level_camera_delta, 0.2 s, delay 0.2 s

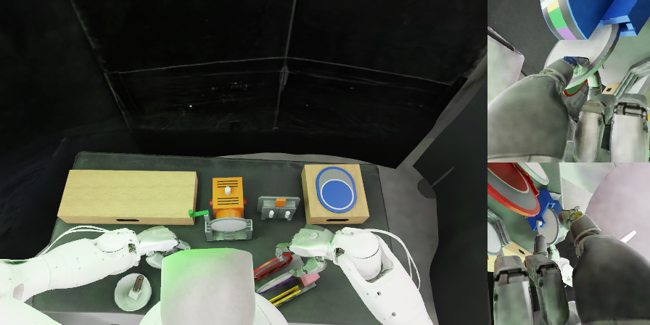R 140 969 210, -34 91 -24, 58 1 -81, 32, tips -49 -74 198, -46 -115 198, -26 -78 97, -6 -80 91, 13 -87 80. L -156 1091 244, 55 76 -34, 53 -1 85, 4, tips -39 89 189, -40 100 189, -25 78 97, -4 81 92, 15 85 82. Camera 1220, 2 88 48, 100 -2 0

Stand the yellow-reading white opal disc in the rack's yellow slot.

R500500500500500500501t500499500i500501500 L500494500500500500496m500500500
